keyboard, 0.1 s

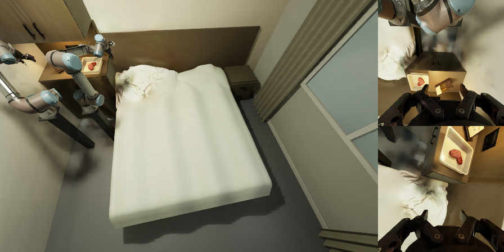R -831 1079 1558, -7 88 46, -36 -45 82, 87. L -1401 913 1184, -12 88 47, -97 -1 -23, 88. Camera 1695, 4 86 51, 100 -4 0

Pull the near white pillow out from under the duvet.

R> d9 f19 w19 k1 l1 x11
